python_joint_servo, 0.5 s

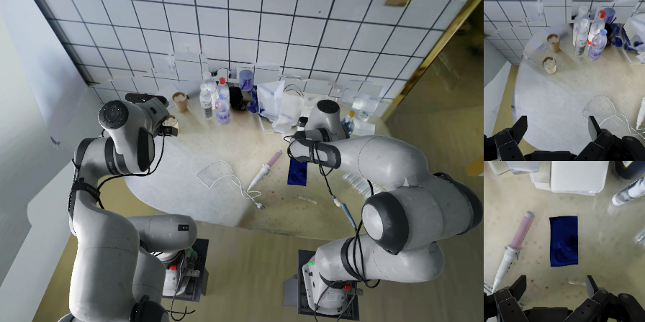R joints 19 -11 -3 -149 0 138 21, 409 -184 176, 0 0 -100, -9 -100 -1, 89. L joints 9 -65 4 -164 -1 127 11, 342 365 385, 47 2 -88, 1 -100 -2, 89. Camera -188 41 1216, 48 3 -88, 10 -99 2
right.servo_j([0.336, -0.193, -0.052, -2.605, -0.005, 2.415, 0.361])
right.gripper.move(0.089)
left.servo_j([0.157, -1.128, 0.063, -2.860, -0.018, 2.210, 0.186])
left.gripper.move(0.089)

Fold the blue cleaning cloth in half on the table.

finish()
